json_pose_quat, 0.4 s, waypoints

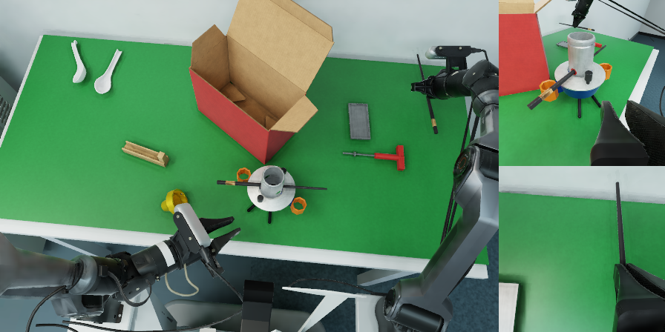R 536 -420 62, 49 7 -87, 11 -99 -1, 5. L 135 45 126, 53 -78 -35, -83 -56 0, 20. Camera -30 1 861, 38 2 -93, 7 -100 0
{"right": {"position": [0.536, -0.420, 0.062], "rotation": [0.020, -0.965, -0.053, -0.255], "gripper": 0.005}, "left": {"position": [0.135, 0.045, 0.126], "rotation": [0.268, 0.726, -0.382, 0.505], "gripper": 0.020}}

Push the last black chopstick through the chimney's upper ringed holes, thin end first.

{"right": {"position": [0.425, -0.329, 0.110], "rotation": [-0.020, -0.975, -0.095, -0.199], "gripper": 0.000}, "left": {"rotation": [0.269, 0.726, -0.381, 0.505]}}
